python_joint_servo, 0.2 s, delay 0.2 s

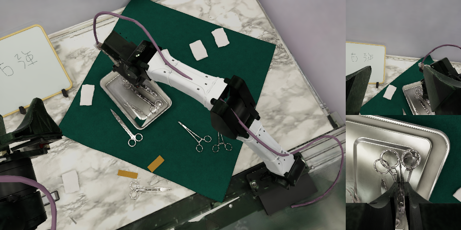R joints 33 146 134 -52 1 3, 476 -6 32, 36 20 -91, 49 -87 0, 12. L joints -19 56 50 13 -14 -12, 358 222 372, 99 -8 12, -10 -97 24, 88. Camera 155 -2 774, 21 -9 -97, -40 -91 0
right.servo_j([0.570, 2.557, 2.334, -0.916, 0.022, 0.052])
right.gripper.move(0.012)
left.servo_j([-0.335, 0.975, 0.880, 0.228, -0.242, -0.209])
left.gripper.move(0.088)

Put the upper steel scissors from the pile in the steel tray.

right.servo_j([0.570, 2.544, 2.322, -0.911, 0.023, 0.050])
right.gripper.move(0.000)
